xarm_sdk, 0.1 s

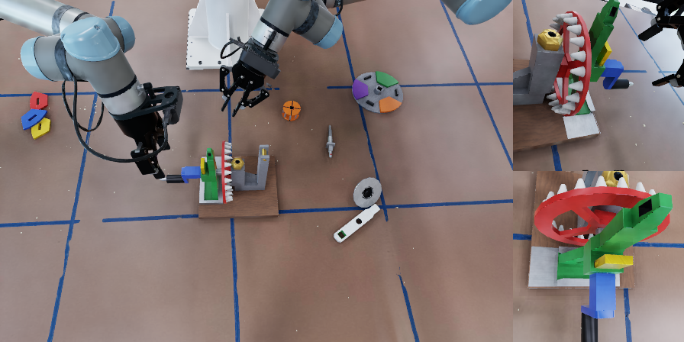R 512 -162 129, 28 21 -94, 96 -5 28, 86. L 364 -6 123, 47 -50 -73, -34 -86 38, 27. Camera 863 -5 804, -43 7 -90, 7 100 4
right.set_servo_cartesian([511.7, -161.8, 128.8, 163.5, -12.5, 90.8])
right.set_gripper_position(837)
left.set_servo_cartesian([364.2, -6.3, 122.8, 152.4, -34.9, -4.7])
left.set_gripper_position(265)

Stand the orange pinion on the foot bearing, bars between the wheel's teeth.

right.set_servo_cartesian([511.7, -161.9, 128.7, 163.5, -12.5, 90.8])
right.set_gripper_position(842)
left.set_servo_cartesian([353.7, 39.9, 102.2, 160.6, -23.8, -4.7])
left.set_gripper_position(262)
